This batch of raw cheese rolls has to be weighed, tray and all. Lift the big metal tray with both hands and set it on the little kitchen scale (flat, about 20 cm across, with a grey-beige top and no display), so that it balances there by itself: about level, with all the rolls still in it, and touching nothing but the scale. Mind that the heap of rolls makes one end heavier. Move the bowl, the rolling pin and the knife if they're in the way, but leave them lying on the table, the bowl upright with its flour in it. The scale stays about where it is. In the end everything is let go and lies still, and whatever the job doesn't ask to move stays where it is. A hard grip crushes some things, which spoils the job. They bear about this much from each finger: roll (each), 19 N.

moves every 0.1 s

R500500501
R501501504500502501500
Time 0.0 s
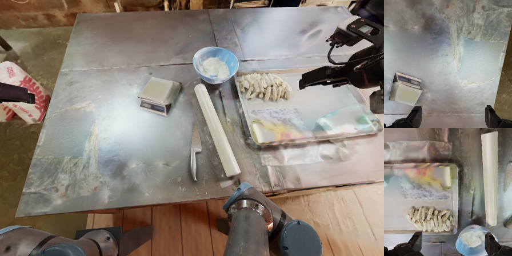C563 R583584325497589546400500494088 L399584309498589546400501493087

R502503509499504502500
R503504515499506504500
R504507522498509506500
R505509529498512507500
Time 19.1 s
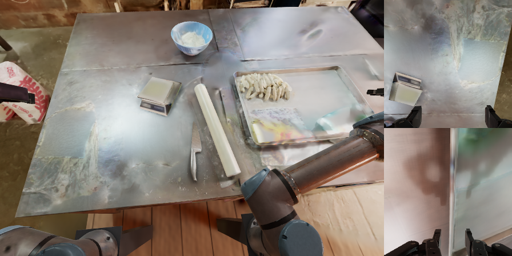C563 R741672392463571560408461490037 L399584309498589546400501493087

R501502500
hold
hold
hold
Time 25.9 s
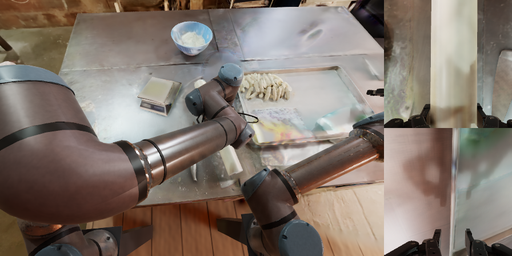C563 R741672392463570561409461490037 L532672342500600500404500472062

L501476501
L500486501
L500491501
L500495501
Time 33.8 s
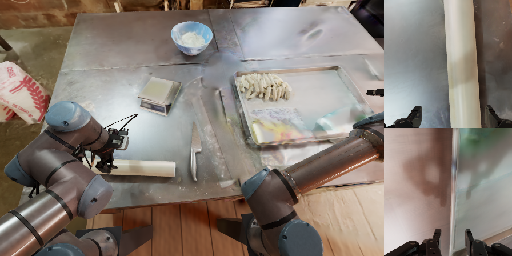C563 R741672392463570561409461490037 L435661301502600501488501401087

L581464582504526494500
L596464593504529493500
L578473574503524494500
L588476579504526494500
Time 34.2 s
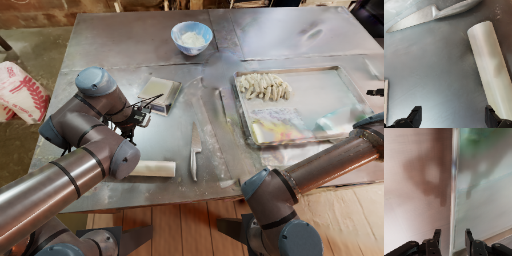C563 R741672392463570561409461490037 L455653320508600503468505406087

L598480585505529493500
L580485568504523494500
L594489576505527493500
L607494582506530493500
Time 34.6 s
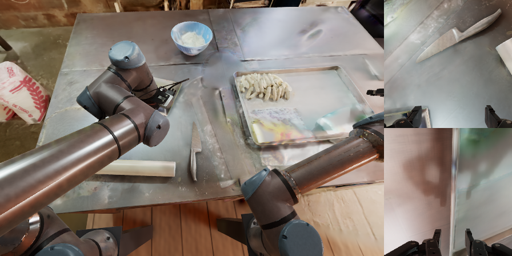C563 R741672392463570561409461490037 L476649339514599504449511415087

L587497566505524494500
L601502572506528494500
L611509574507531493500
L590510558506525494500
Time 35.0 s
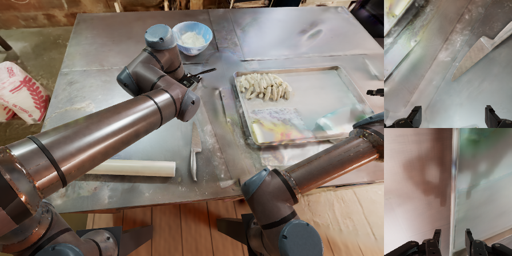C563 R741672392463570561409461490037 L500648356520598505431518430087

L601516561507528493500
L607523559508529493500
L616531560509532493500
L592527546507525494500
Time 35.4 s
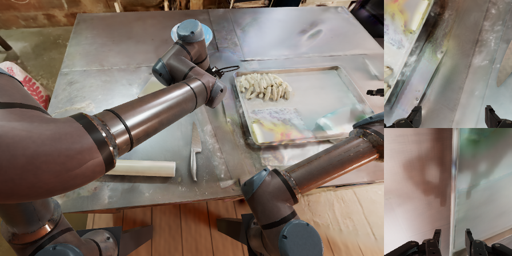C563 R741672392463570561409461490037 L525653371527596506418526450087

L592532542508526494500
L589535537508525494500
L590538534508526494500
L586540530508525494500
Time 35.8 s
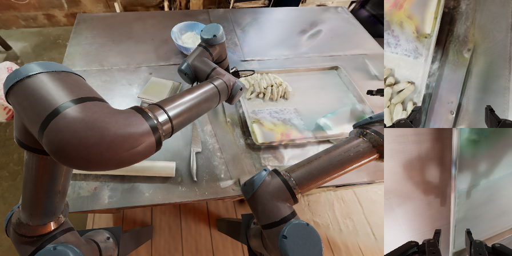C563 R741672392463570561409461490037 L547661380533594505411533470087

L576538524507523495500
L562533518506519496500
L545525512504514497500
L528517507503509498500
